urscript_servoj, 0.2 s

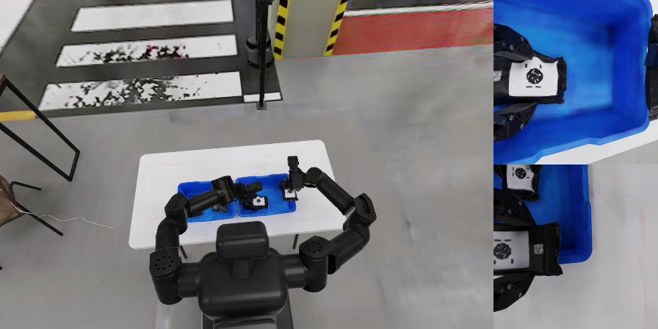R joints -53 -56 60 -92 -126 51 -61, 478 -278 118, 26 -1 -96, -4 -100 0, 65. L joints -63 13 -89 -69 32 34 -35, 443 -107 21, -2 -52 -85, -100 0 2, 61. Camera -124 -18 1422, 51 -3 -86, -8 -100 -1
servoj([-0.9293, -0.9716, 1.0480, -1.6108, -2.2011, 0.8857, -1.0560]) # right
rq_move(95) # right
servoj([-1.0922, 0.2268, -1.5614, -1.2127, 0.5571, 0.5947, -0.6170]) # left
rq_move(105) # left

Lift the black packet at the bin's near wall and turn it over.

rq_move(196) # right
servoj([-1.1569, 0.2876, -1.5204, -1.3579, 0.6066, 0.6944, -0.6156]) # left
rq_move(205) # left
